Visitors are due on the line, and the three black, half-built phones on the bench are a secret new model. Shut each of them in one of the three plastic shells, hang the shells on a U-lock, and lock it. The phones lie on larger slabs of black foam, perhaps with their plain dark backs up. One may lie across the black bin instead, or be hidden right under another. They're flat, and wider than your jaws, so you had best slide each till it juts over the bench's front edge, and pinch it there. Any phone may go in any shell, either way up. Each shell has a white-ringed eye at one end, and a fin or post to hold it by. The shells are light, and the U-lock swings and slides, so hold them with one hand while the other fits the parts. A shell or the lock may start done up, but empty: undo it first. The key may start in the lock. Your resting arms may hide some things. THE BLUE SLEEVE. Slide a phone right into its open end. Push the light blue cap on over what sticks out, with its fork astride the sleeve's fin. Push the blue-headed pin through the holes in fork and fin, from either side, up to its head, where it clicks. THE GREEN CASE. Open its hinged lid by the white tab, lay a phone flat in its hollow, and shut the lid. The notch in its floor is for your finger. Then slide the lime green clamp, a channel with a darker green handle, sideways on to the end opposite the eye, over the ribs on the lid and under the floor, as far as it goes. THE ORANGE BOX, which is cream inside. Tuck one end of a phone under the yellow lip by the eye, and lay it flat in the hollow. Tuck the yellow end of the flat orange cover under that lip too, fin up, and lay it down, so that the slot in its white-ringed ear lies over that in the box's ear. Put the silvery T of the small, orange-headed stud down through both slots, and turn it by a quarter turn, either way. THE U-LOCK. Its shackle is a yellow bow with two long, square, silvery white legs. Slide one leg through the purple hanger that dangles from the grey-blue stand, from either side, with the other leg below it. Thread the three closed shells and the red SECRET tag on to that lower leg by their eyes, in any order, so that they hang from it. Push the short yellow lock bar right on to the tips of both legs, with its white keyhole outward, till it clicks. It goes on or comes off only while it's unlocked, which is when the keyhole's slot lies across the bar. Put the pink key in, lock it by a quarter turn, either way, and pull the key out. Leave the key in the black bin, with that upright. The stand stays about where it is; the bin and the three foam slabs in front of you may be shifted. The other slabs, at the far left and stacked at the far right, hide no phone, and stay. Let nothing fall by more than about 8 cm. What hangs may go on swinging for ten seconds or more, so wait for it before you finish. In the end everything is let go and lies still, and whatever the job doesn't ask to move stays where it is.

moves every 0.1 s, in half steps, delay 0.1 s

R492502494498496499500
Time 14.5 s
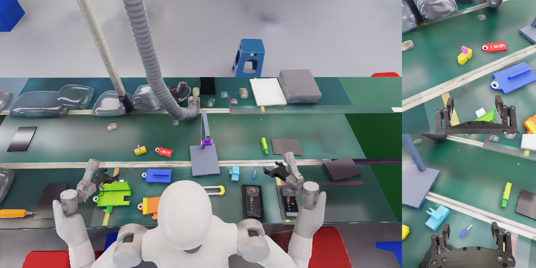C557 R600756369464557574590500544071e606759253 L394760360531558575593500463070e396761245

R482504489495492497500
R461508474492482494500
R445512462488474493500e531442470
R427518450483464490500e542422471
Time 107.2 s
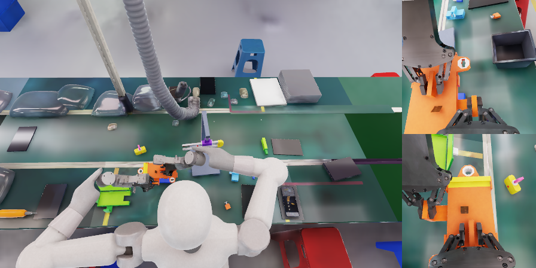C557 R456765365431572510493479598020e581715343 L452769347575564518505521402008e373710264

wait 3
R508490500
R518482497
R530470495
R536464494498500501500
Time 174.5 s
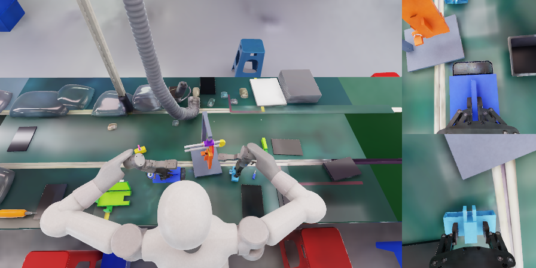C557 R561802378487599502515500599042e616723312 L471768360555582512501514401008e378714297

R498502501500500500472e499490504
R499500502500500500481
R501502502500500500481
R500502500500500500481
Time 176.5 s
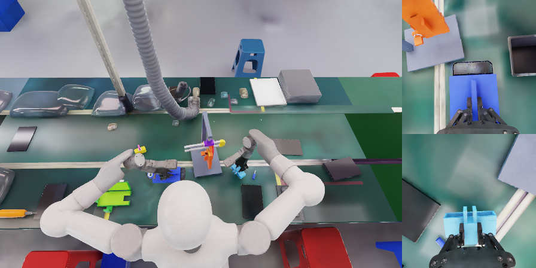C557 R565794379487597481443508582020e608705323 L471768360555582512501514401008e378714297

R511500501513446502490
R510504499511458503490
R504516501509472502490e499484498
R502526501504486501490e493482504
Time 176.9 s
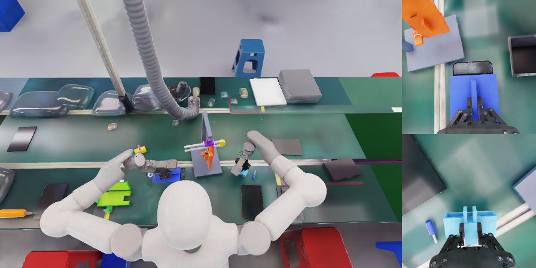C557 R568795380493599487414500550020e609704322 L471768360555582512501514401008e378714297

R502524501502492499490
R502522501
R501516502
R500510500e492490507
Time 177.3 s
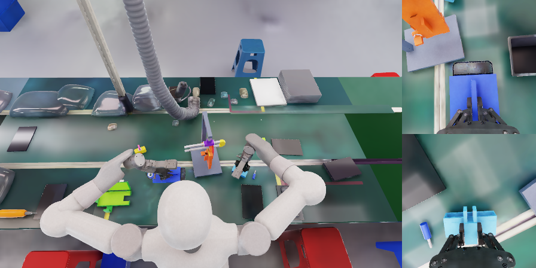C557 R568800380493599488411499546020e608703323 L471768360555582512501514401008e378714297

R499508502e492488507
R501504504
hold
hold
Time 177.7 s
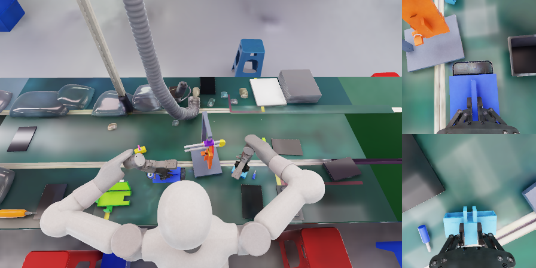C557 R568802379493599488411499546020e607702324 L471768360555582512501514401008e378714297

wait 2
R501500502500500500523
R500500500500500500523
R500500500500500500519
hold
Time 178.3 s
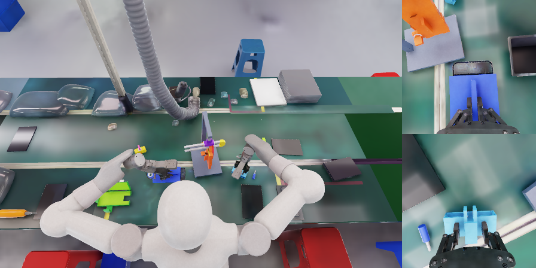C557 R568802380493599488411499546040e607702324 L471768360555582512501514401008e378714297

hold
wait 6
R501488502
R501476502
R502458506
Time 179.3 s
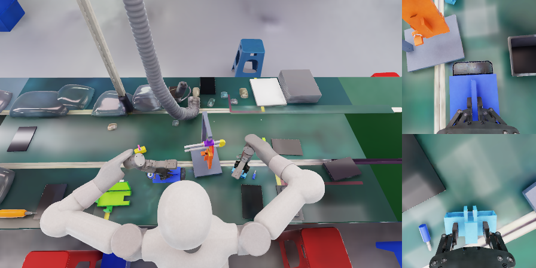C557 R568801380493599488411500546042e607701324 L471768360555582512501514401008e378714297

R502448508
R502456506510500497500
R501470502517500493500
R494484493527500486500
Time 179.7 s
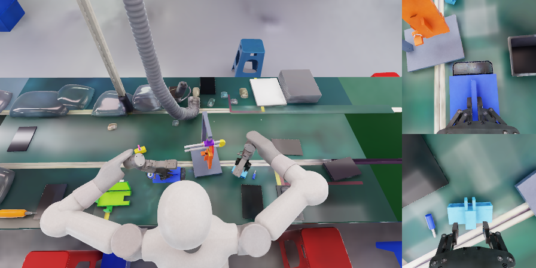C557 R569794380495599490411500546042e608699322 L471768360555582512501514401008e378714297

R491494490538500481500e529490458
R486500481544498479500
R485502477548498478500
R485504475543498481500
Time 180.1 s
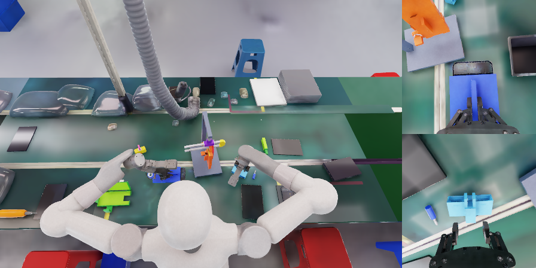C557 R568792380512597522411500546042e614697314 L471768360555582512501514401008e378714297

R487506477535498484500
R491504482521500488500
R493508483510500493500e501518504
R498504492505500496500e504518499
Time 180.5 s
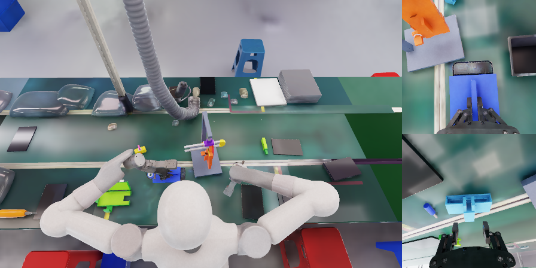C557 R566792377522587544411499546042e615698312 L471768360555582512501514401008e378714297

R500506492
hold
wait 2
R503508503
R505518509
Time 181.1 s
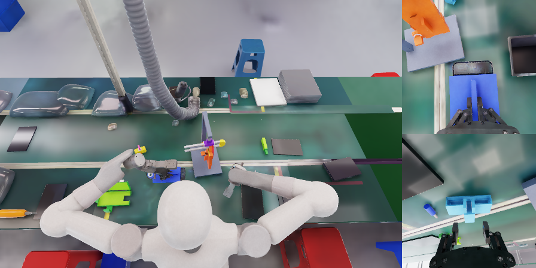C557 R566793376523587545411499546042e615701313 L471768360555582512501514401008e378714297

R506526513
R508532514
R508532514
R508530512
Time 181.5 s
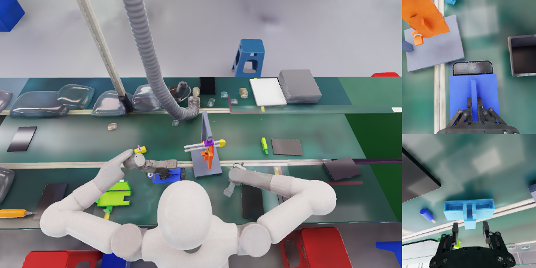C557 R568798379523586545411499546042e615702314 L471768360555582512501514401008e378714297

R505522509e498520509
R504518507e500522506
R503512503499502498460
R502504501499500498460
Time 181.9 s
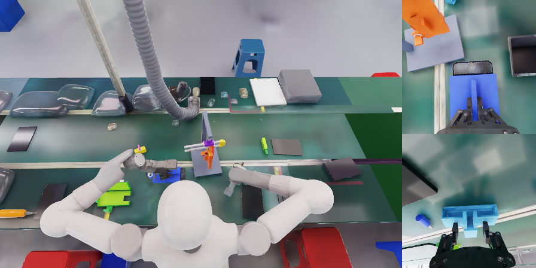C557 R569802381523586545411499546042e614705316 L471768360555582512501514401008e378714297

R498500501500498500472
R498500501500500500481
R498500501500500500481
R498500501500500500481
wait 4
R500486500
R500474500
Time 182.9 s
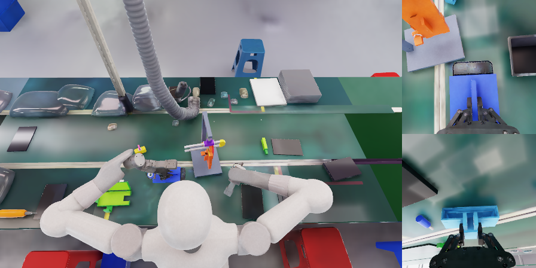C557 R569802381524586544412500547020e614705316 L471768360555582512501514401008e378714297

R498456501500498500490
R496448499500496500490
R483450492501486502490
R473458485501478502490
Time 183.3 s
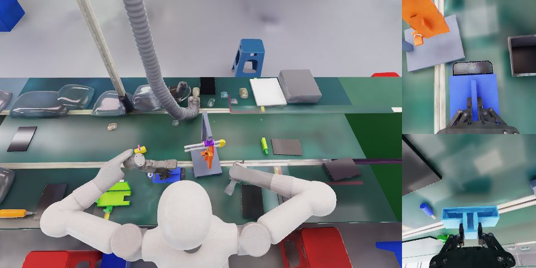C557 R568796380523587544411501545020e615703314 L471768360555582512501514401008e378714297

R454460472499464504490
R439460462497452505490
R428454452497442505490
R420450446497436505490
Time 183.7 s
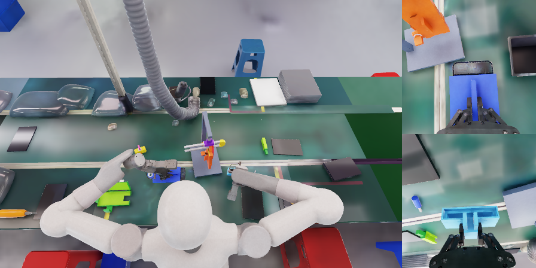C557 R557787372507589546401500515020e619701306 L471768360555582512501514401008e378714297

R417448445495436506490
R418448447495436506490
R419452457501436504490e503512495
R420458467505436503490e499514511
